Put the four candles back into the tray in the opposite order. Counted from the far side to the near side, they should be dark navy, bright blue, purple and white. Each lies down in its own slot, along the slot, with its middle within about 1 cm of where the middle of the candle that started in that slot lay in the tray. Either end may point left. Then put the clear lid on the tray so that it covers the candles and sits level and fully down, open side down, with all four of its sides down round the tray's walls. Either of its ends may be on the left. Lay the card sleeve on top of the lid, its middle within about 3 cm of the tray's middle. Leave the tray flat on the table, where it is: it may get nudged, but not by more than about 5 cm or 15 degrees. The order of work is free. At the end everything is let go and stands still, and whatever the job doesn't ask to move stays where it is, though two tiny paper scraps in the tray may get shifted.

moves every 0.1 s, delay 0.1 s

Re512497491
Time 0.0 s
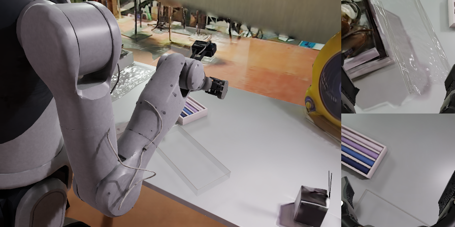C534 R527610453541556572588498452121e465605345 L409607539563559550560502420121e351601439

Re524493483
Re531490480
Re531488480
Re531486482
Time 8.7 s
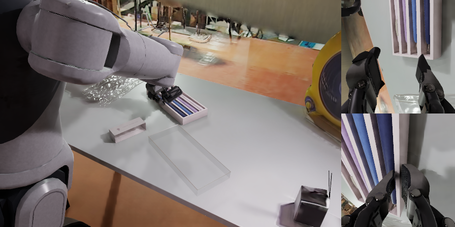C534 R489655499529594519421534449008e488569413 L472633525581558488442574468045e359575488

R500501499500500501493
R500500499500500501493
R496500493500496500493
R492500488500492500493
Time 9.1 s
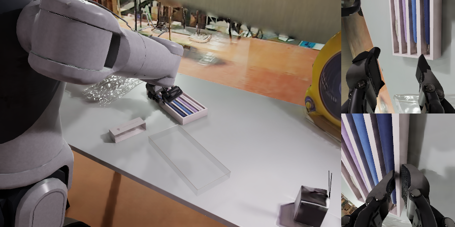C534 R488655498528594519422534447008e490569412 L472633525581558488442574468045e359575488

R490500484500491500493
R491500484500491500493
R492500484500491500493
R492500484500491500493
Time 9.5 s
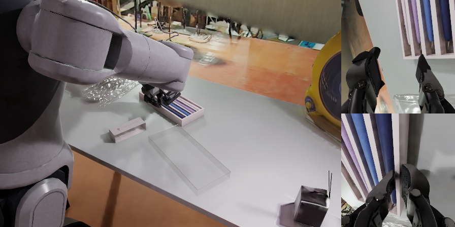C534 R483655492525594523430534437008e496570408 L472633525581558488442574468045e359575488

R496500490500494500493
R499500496
R501500499500500500514
R501500499500500500513
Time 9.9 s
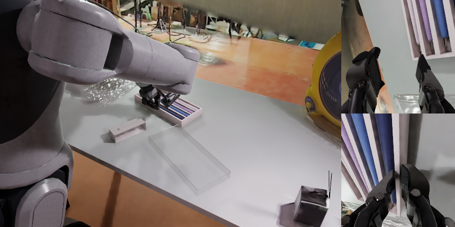C534 R482655490524594524433534434009e498570406 L472633525581558488442574468045e359575488

R501500499499500500510
hold
hold
hold
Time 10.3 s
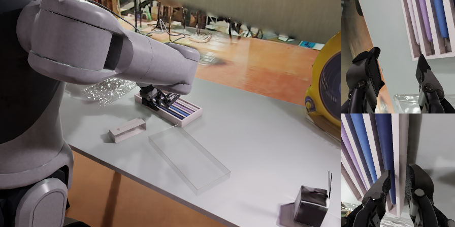C534 R482655490524594524433534433019e498570406 L472633525581558488442574468045e359575488

hold
R500493500
R500487500
R501485501501500500514
R502486501501500500514
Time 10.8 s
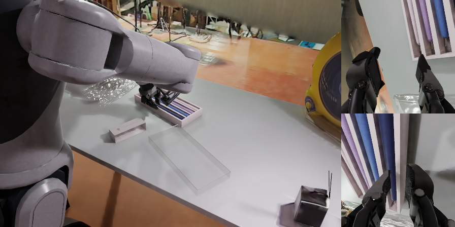C534 R481652490524594524434533433024e500568406 L472633525581558488442574468045e359575488

R509483497498501502510e510486500
R515479493494501503500e514481499
R526488487490501505540
R527501482488501508540
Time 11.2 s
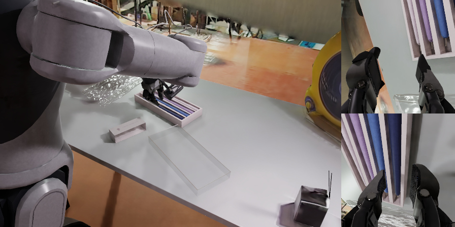C534 R484646487519597517432526431039e503565405 L472633525581558488442574468045e359575488

R531508478486502508540 L492499499496502500500
R530508477485502509540 L483497498492505499500
R519504488492502505540 L486498502495503500500
R517503490493503504530e502491503 L487499503496502500500
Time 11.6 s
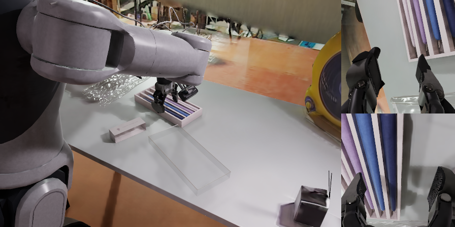C534 R495649478507600498429503429106e505563405 L467632524580557481440573466045e358574489

R514504487491501505514e499492505 L488497499494504499500
R521504487492501504505 L486499502494503500500
R511503493496501503500 L492499502497501500500
R504505497 L501504499
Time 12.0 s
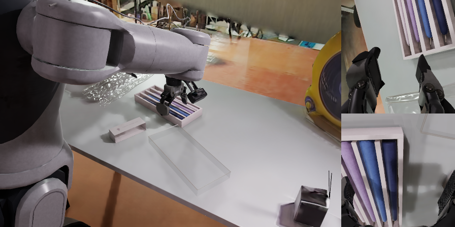C534 R500651473500599488429492430120e504561406 L463631524580555474439571464045e359572490

R499506500 L506507497
R499507500 L508508496
R500504500 L505504498
R500502499 L503504499
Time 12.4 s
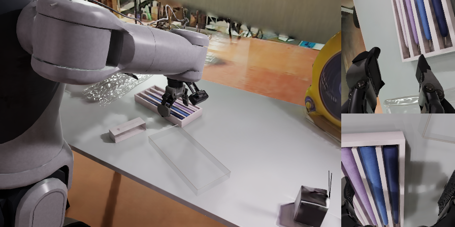C534 R500652473500599488429491430120e504562406 L465633523580554474440571463045e360573490

L504505499
L506505498
L506505498
L505505498
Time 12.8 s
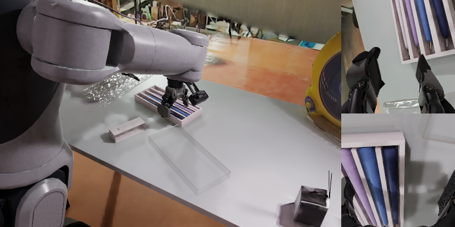C534 R500653473500599488429491430120e504562406 L467635523580554474440571463045e362573489

L503503498
L501501499
hold
hold
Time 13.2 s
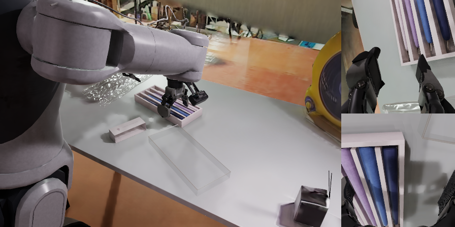C534 R500653473500599488429491430120e503562406 L468636522580554474440571463045e363574489

R500507501 L502502500502499500500
R501514503 L504505500503497500500
R499514502 L503504498
R496510502 L500502498
R491506505
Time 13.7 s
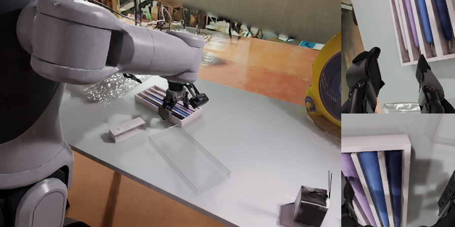C534 R501656474500599488429492430121e501563408 L469637522580555477440572464045e363574488

R486505508
R482503510
R482502512
R482502513
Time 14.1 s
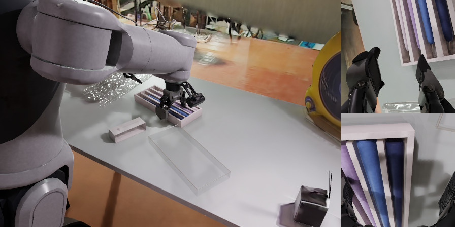C534 R497658478501599488428492431122e495564412 L469637522580555477440572464045e363575488

R482501513
R482501512
R482501512
R488492508
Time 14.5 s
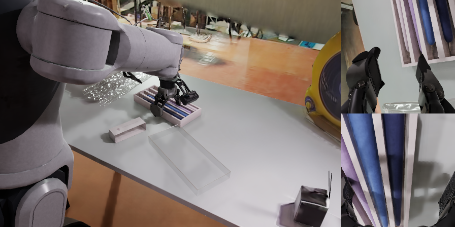C534 R491658483500599488429492431121e490564416 L469637522580555477441572464045e363575488

R494483503
R511481504506499494500
R526483505512499488500
R530486503514498486500
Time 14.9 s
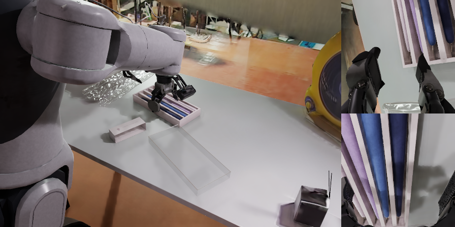C534 R493652485508600496429503430121e494562413 L469637522580555477441572464045e363575488

R530486503514498486500
R528486504514497487500
R528486505514497487500
R527488507514498486500
